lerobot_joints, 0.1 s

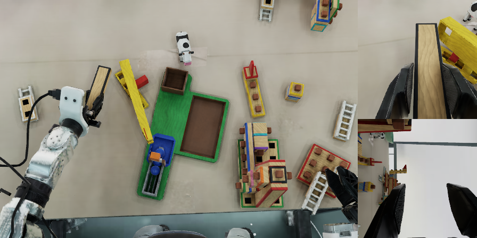R joints -47 -116 104 4 -31 -37 -90, 199 -291 200, 82 56 9, -9 -3 100, 50. L joints -45 65 -45 14 -76 15 0, 415 195 73, 85 -31 -43, -30 -95 10, 31. Camera 78 5 928, 31 -1 -95, -2 -100 0
{"right_j1.pos": -47.1, "right_j2.pos": -116.3, "right_j3.pos": 103.7, "right_j4.pos": 3.8, "right_j5.pos": -31.1, "right_j6.pos": -37.1, "right_j7.pos": -89.8, "right_grip.pos": 61, "left_j1.pos": -44.8, "left_j2.pos": 64.9, "left_j3.pos": -44.6, "left_j4.pos": 13.7, "left_j5.pos": -76.2, "left_j6.pos": 14.7, "left_j7.pos": -0.5, "left_grip.pos": 38}

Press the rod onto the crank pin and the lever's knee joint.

{"right_j1.pos": -49.1, "right_j2.pos": -117.3, "right_j3.pos": 101.6, "right_j4.pos": 2.2, "right_j5.pos": -33.4, "right_j6.pos": -32.2, "right_j7.pos": -90.6, "right_grip.pos": 63, "left_j1.pos": -40.5, "left_j2.pos": 69.3, "left_j3.pos": -41.6, "left_j4.pos": 6.6, "left_j5.pos": -79.8, "left_j6.pos": 11.1, "left_j7.pos": -5.2, "left_grip.pos": 0}
